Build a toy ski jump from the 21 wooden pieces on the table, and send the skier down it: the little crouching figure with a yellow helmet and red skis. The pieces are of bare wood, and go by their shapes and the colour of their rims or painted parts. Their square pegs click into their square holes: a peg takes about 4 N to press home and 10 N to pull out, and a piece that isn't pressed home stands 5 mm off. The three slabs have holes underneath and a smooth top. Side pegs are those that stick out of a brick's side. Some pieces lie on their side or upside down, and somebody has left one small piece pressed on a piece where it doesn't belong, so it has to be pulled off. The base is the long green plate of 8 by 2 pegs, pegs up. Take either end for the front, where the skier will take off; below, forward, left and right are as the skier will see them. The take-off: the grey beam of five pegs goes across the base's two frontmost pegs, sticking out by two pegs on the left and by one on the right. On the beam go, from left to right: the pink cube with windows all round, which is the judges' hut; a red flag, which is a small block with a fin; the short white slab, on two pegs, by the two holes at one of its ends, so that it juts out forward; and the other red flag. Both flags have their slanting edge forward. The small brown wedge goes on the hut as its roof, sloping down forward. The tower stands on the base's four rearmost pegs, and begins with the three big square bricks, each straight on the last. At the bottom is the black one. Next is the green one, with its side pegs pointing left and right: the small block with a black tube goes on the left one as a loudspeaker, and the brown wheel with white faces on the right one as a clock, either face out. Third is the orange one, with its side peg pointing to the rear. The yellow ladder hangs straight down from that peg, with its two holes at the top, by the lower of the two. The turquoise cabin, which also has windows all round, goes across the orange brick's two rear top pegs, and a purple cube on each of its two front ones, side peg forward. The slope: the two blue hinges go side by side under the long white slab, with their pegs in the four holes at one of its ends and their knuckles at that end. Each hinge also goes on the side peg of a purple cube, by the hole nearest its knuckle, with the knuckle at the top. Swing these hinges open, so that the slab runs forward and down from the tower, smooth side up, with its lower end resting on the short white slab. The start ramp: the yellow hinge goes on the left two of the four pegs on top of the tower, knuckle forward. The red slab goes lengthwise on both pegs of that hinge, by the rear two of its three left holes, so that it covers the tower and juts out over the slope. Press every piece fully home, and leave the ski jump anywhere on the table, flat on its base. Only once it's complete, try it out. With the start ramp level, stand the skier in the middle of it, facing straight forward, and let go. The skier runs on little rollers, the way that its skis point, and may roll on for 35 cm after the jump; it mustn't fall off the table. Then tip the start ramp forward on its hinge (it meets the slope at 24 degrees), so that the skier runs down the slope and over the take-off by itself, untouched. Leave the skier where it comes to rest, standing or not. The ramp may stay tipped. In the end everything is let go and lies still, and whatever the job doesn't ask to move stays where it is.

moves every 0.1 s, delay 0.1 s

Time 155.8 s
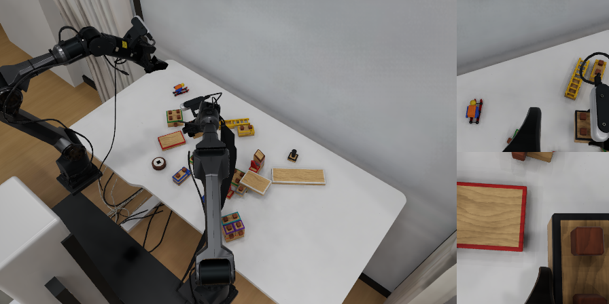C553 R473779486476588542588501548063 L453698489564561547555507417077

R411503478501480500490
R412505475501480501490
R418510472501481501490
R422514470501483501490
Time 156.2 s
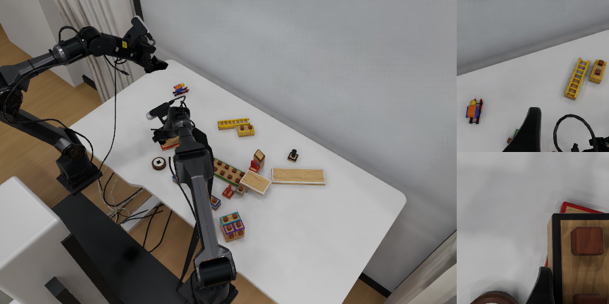C553 R444781478468588536575501566063 L453698489564561547555507417077

R440521475501487501490
R454527481502490501490
R474526490502495502490
R488523496502498502490
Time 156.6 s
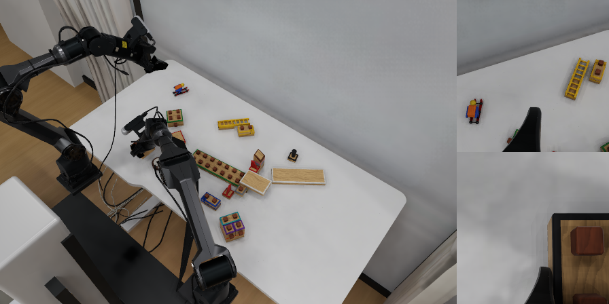C553 R425789469463588530564501577063 L453698489564561547555507417077

R496513501
R498504503
R498499503
R498497503
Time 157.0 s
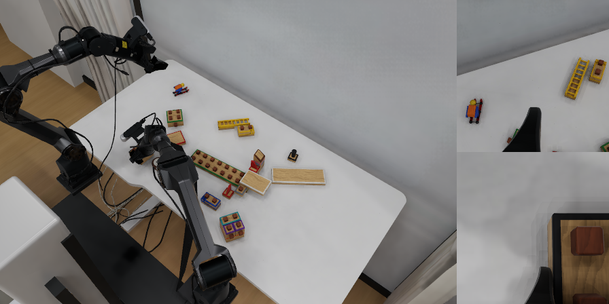C553 R424794468462588529563501578063 L453698489563561547555507417077

R498497503
R498497503
R499497502
R499498501
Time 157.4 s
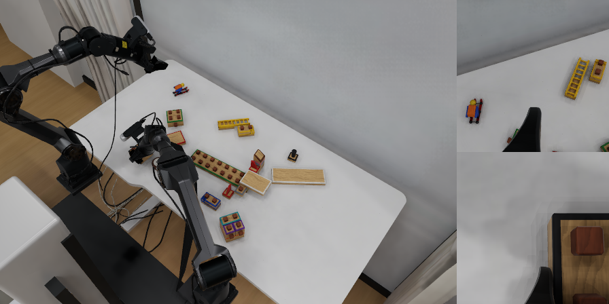C553 R423794468461587530563501578063 L453698489563561547555507417077

hold
hold
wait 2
R500498500
R500498501
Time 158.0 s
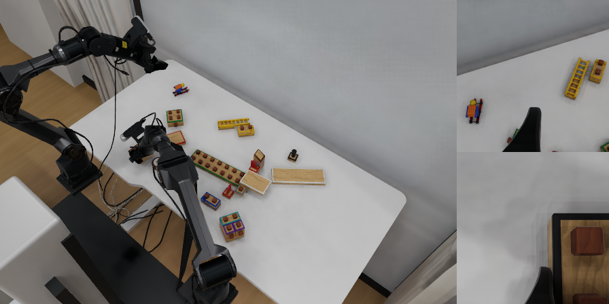C553 R423794468461587531563501577063 L453698489563561547555507417077

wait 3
R500502501
R500505501
R499507501
R499509501
R500510500
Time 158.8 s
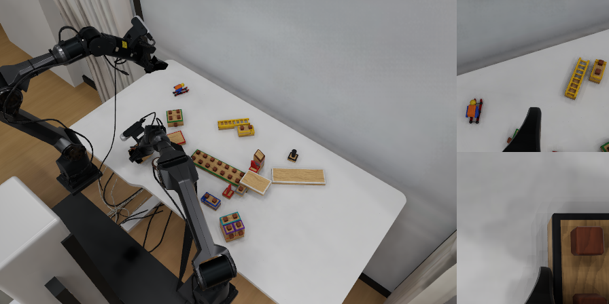C553 R423794469461587531563501577063 L453698489563561547555507417077

R500509500
R500506500
R500505500
R500504500
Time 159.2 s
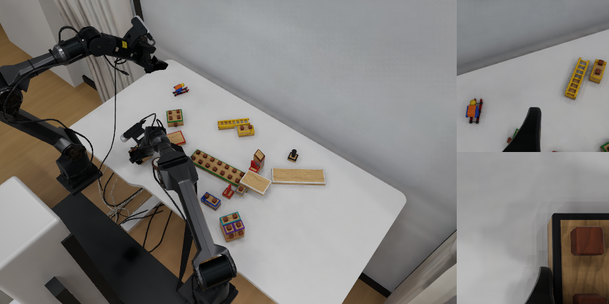C553 R423795469461587531563501578063 L453698489563561547555507417077

R500504500
R500504500
R500503500
hold
R501502499
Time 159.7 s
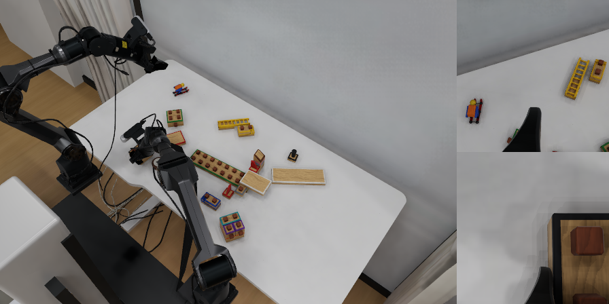C553 R423796469461587531563501577063 L453698489563561547555507417077

R501502499
R501502499
R501501499
R501501499
R501502499
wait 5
R500501499499500500523 L500500500500500500509
R500501499499500500523 L500500500500500500509
R500501499500500500519 L500500500500500500505
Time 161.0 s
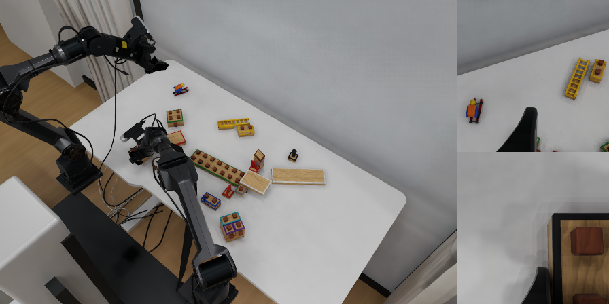C553 R423796469461587531563501578074 L453698489563561547555507417083

hold
hold
R499497501
R499496502
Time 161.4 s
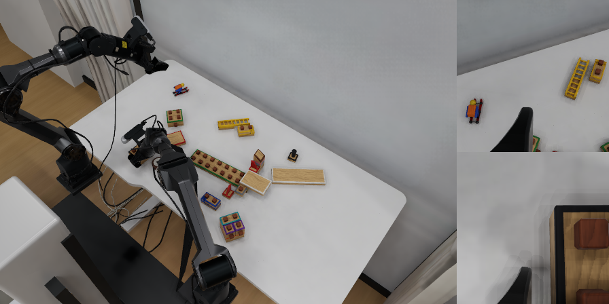C553 R423797468461587530563501577085 L453698489563561547555507417086

R501491500
R503487498
R510475494 L500506500501502502500
R516465492 L501512501501503505500
R537463498503507498500 L501527502502506511500
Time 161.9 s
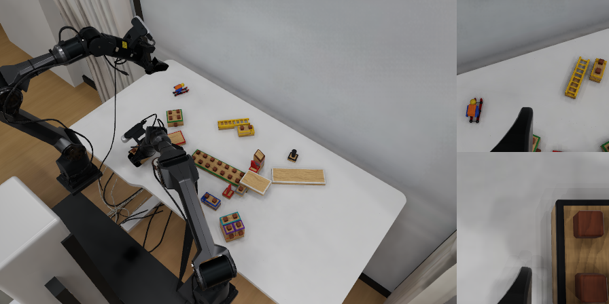C553 R425793466461587530563501578085 L453699489563562547554508416086

R555464505505513496500 L501540503503509515500
R572470509508519495500 L499559502504514522500
R580475510509521494500 L497569502505518526500
R582477507510522495500 L493573499504522528500
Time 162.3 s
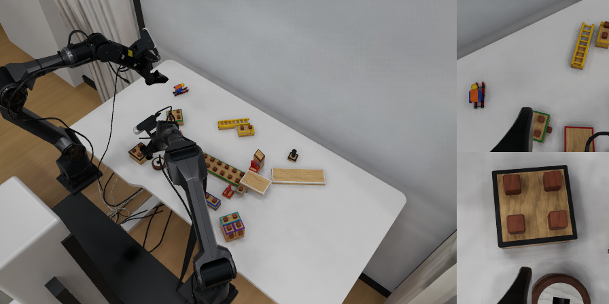C553 R442781467469587539573495568085 L452713489556572541542519411086

R581477503511521496500 L489574497504524529500
R579476495512520497500 L484574493503526528500
R578474490513519498500 L481573490501527527500
R573473480514518501500 L476570487500529526500
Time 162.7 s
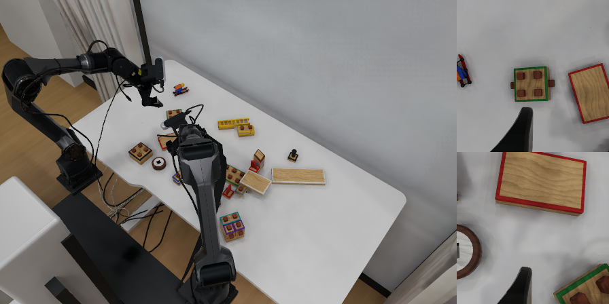C553 R469774466485582555587485547085 L447738486539588529508528404086

R569472473515517503500 L472568484498530525500
R559471462515514506500 L468566480496531524500
R551471454515512509500 L465564477495531523500
R535474447514508512500 L465559476494530520500
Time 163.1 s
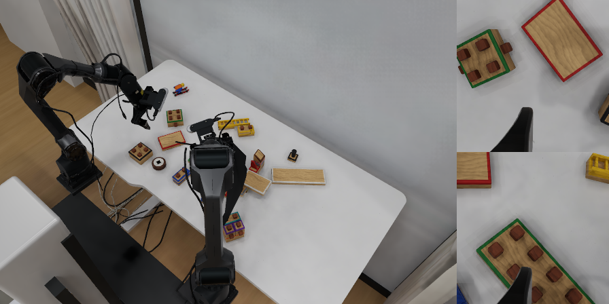C553 R492765456495573568595482526085 L437760480520597514470520407086

R522477444513506514500 L465555476493528518500
R508482451510504514500 L471548480494523513500
R501486458508502513500 L477543484494518510500
R496490471505500510500 L487532491497511505500
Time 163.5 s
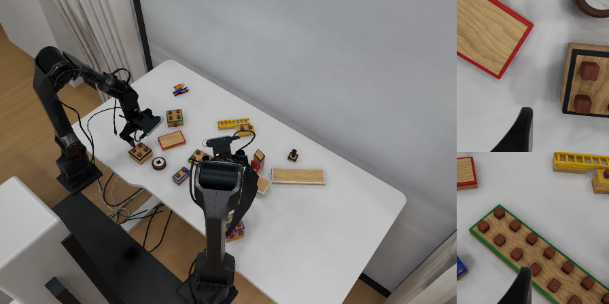C553 R501758438492563578599493515085 L426777472503600502442504418086

R495493479504499507500 L493524495499506502500
R496496489502499504500 L497514499500503501500
R497498495 L498508499
R498500498 L498504499
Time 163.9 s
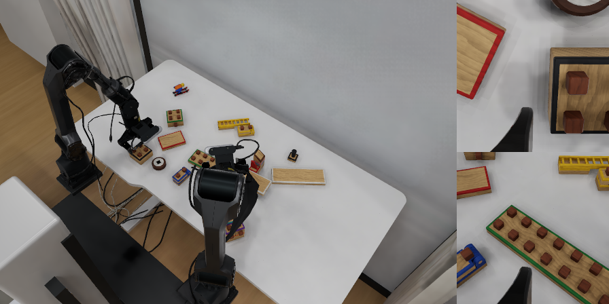C553 R500756432488559580599500514085 L424784470501600500437501422086

R498500499 L498503499
L498503499
L498503499
L499502499
L499502499
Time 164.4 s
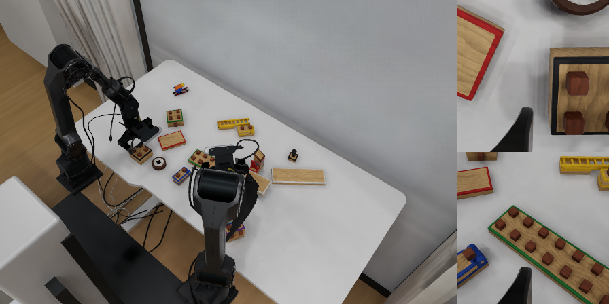C553 R500756432488558580599501515085 L424784470500600500437500423086

hold
hold
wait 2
L500506500
L499512500
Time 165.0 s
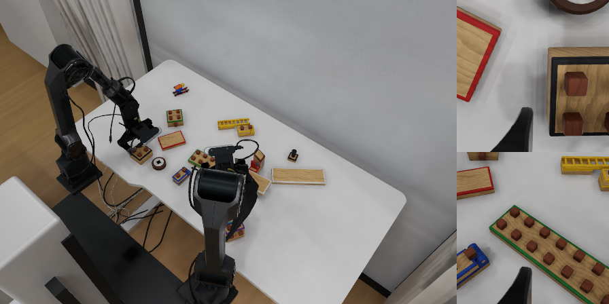C553 R500756431487558580599501515085 L423785470500600500436500423086

L499519500
L500522500
L501520501
L501517501
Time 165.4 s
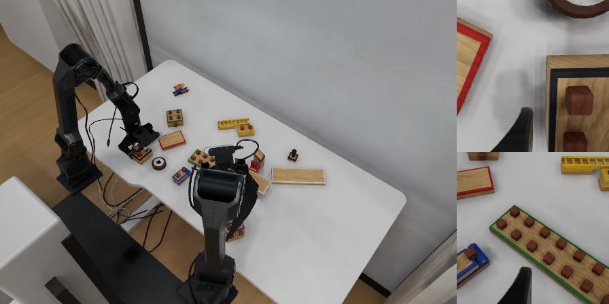C553 R500756431487558580599501515085 L423791469499600500436499423086

L501512501
L500508501
L500504501
hold
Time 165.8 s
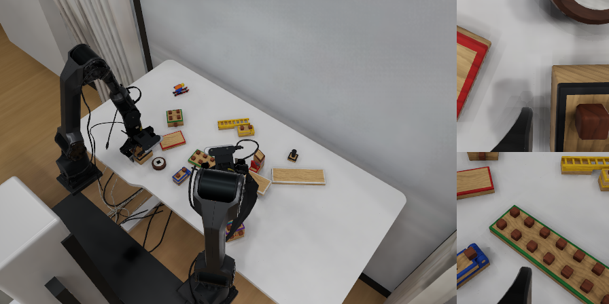C553 R500756431487558580599501515085 L423795470500600500436500423086

hold
hold
L500500501500500500460
L500500501500500500460
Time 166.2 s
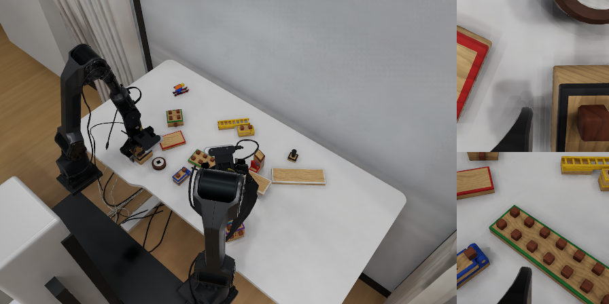C553 R500756431487558580599501515085 L423795470500600500436500423079

L500500500500500500460
L500500500500500500460
L500500500500500500460
L500500500500500500460
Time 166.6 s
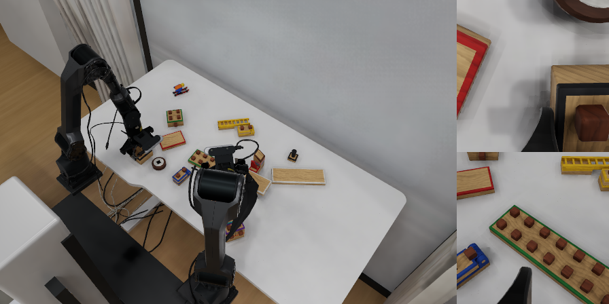C553 R500756431487558580599501515085 L423796470500600500436500423064

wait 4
L501494500
L500488500
L507477503
L513468504500499500490
L536467509500497500490
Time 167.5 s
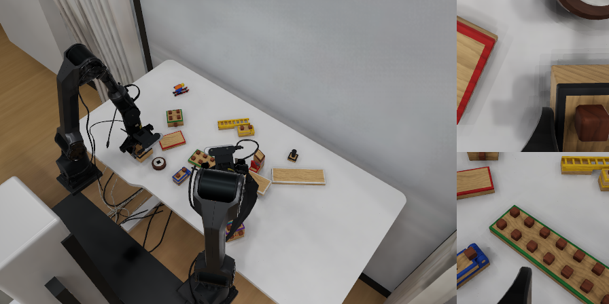C553 R500756431487558580599501515085 L424792471500600501437501422064

L557469512500496499490
L573474509500494499490
L578479503499492500490
L578483493498491501490
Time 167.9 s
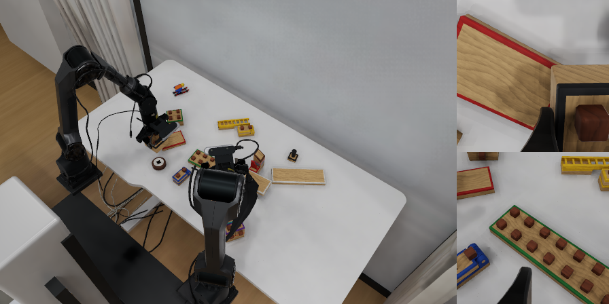C553 R500756431487558580599501515085 L442783475501600502439502421064

L578485486498491501490
L572489479498492500490
L566493475499493500490
L549504477499494500490
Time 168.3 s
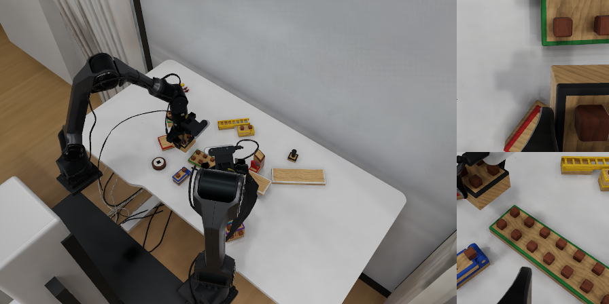C553 R500756431487558580599501515085 L467780472501600502445502416064

L536514481499495500490
L519516489499497500490
L510514494
L507506497
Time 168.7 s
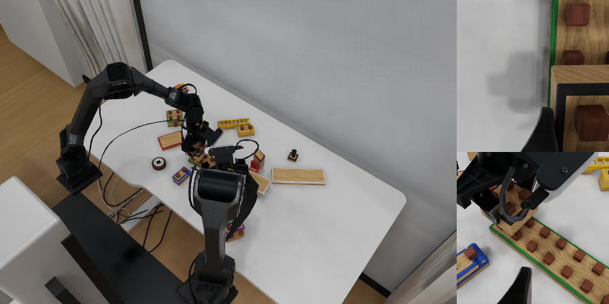C553 R500756431487558580599501515085 L476786466498600501449500414064

L508499498
L509496499
L508495499
L508495498
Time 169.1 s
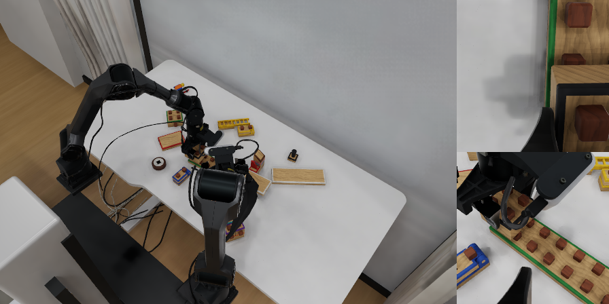C553 R500756431487558580599501515085 L476788466498600500450499414064

L508495498
L507495499
L505496499
L503497500
L502497499
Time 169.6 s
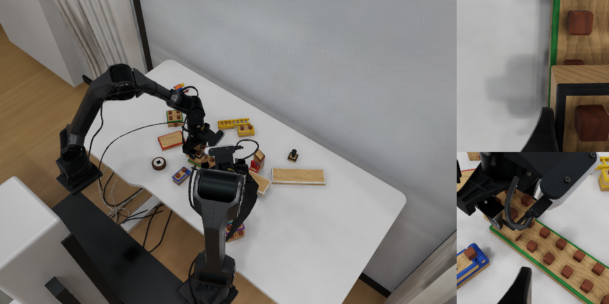C553 R500756431487558580599501515085 L478787466499600501449500414064

L502498500
L501498500
hold
hold
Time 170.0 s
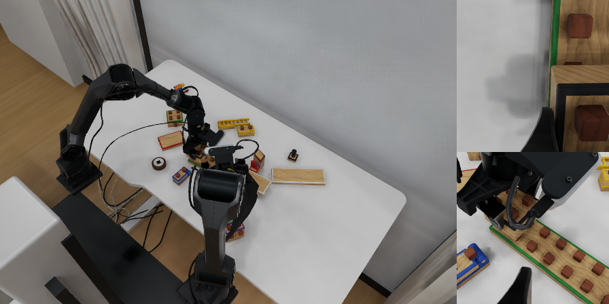C553 R500756431487558580599501515085 L478787466499600500450500414064

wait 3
L500501498
L501503496500502500490
L501504496
L500505497
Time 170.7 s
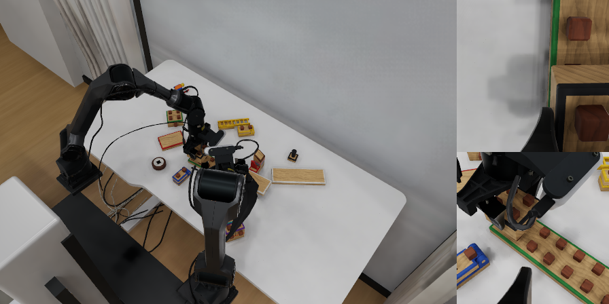C553 R500756431487558580599501515085 L479787465500600501449501414064

L499505498
L498505499
L497505499
L497505499
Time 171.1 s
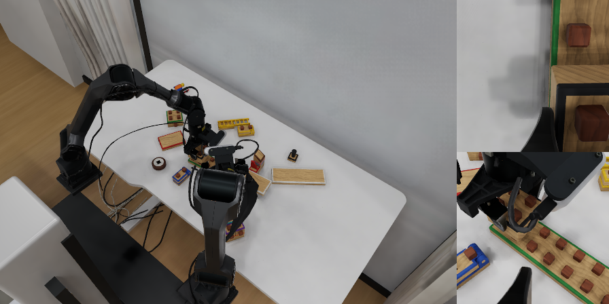C553 R500756431487558580599501515085 L479787465501600501449501414064

L497505499
L497504499
L497503499
L498502499
L498502499
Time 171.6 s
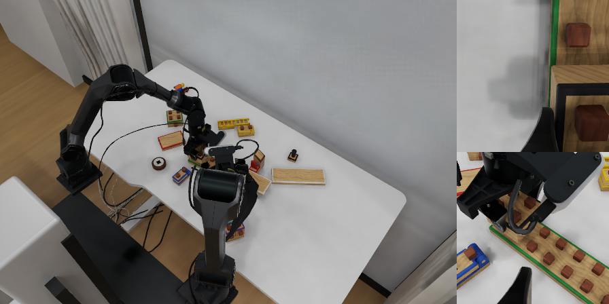C553 R500756431487558580599501515085 L479788465500600501449501414064

L498501500
L498501500
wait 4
L500502500
L500504500
L500505500
L499506500
L499504500
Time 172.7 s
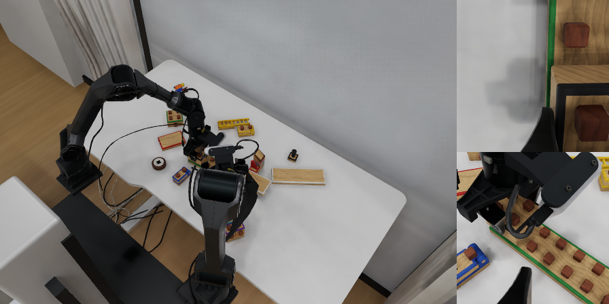C553 R500756431487558580599501515085 L479789465500600501448500414064

L499503500
L499503500
L499503500
L499503500
L499503500
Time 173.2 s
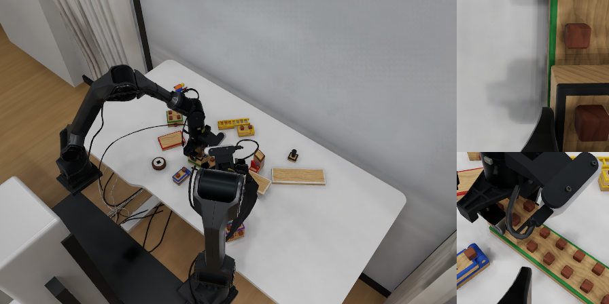C553 R500756431487558580599501515085 L479789465500600501448501414064

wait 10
L495508499499500502490
L490518497499500504490
L485523496498500506490
L480528494497500508490
L476531493497500510490
L473534492497500511490
L471537491496500512490
L469539491496500513490
L466541490496500514490
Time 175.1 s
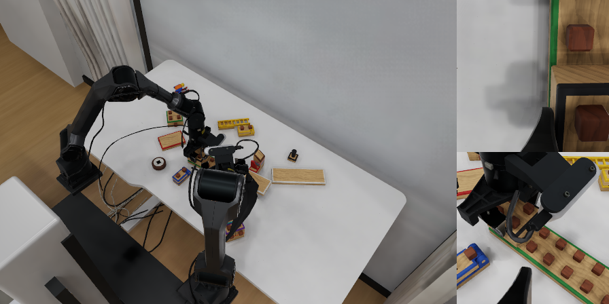C553 R500756431487558580599501515085 L479791465500600501448501414064

L464542489496500514490
L464541489496500514490
L465539489496500514490
L476526493497500509490
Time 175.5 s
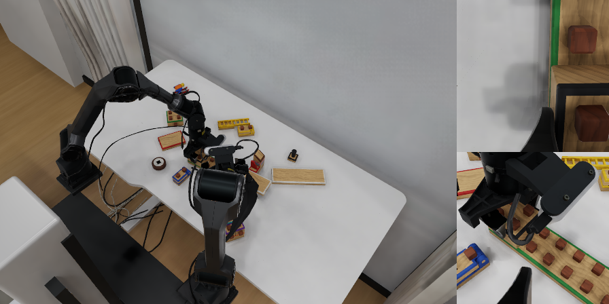C553 R500756431487558580599501515085 L479792465500600500448500414064

L488513497499500505490
L496505499500500502490
L502497501500500499490
L500499500
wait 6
R505501504500501499468 L499501500500500500523
R510502507499503499468 L499501500500500500523
R522503516498507497482 L500494500500500500519
R532506523496510496500 L502486501
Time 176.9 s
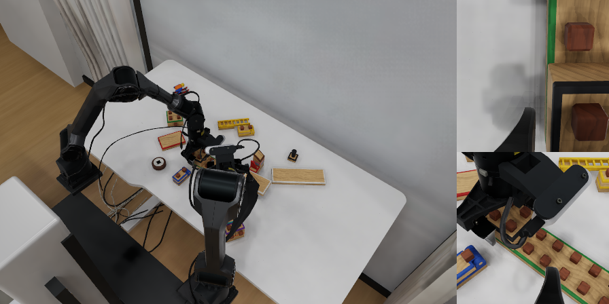C553 R501756433488558580599500514055 L478792464499600500448500414084

R548511530493514495500 L502473504500497500500
R559514534491517494500 L501462507500493500500
R567518534489520495500 L498464518500479500500
R570520533488521497500 L497471529500466499500
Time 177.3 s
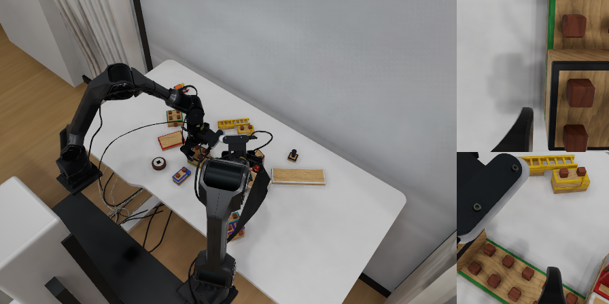C553 R516758443504563578600495499054 L478784465499600500452500413085

R571523529486521500500 L493481537499457499500
R571526525485521502500 L491487540499453499500
R569530521485521505500 L490491540499452499500
R567533518484520508500 L489492540500452499500
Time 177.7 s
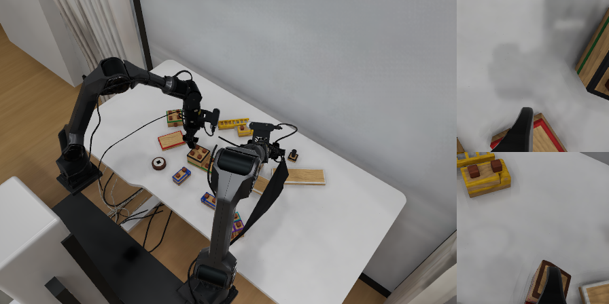C553 R540765454522572565597492476054 L474779477499600500495500400085

R556536515486516511500 L488493539500452499500
R546537512488513513500 L487494538500452499500
R532536511491509511500 L485495538500452499500
R522535510493506509500 L484496538500452499500
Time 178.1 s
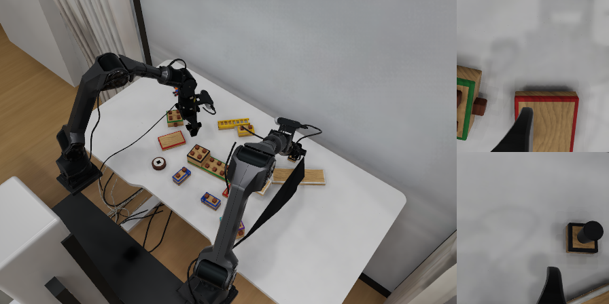C553 R559776460525583550591497459054 L469777489500600500547500412085

R511527508496502506500 L482498538500452499500
R505521507498501503500 L481499538499452499500
R501512505 L479501536499452499500
R499505503 L478502535499452499500
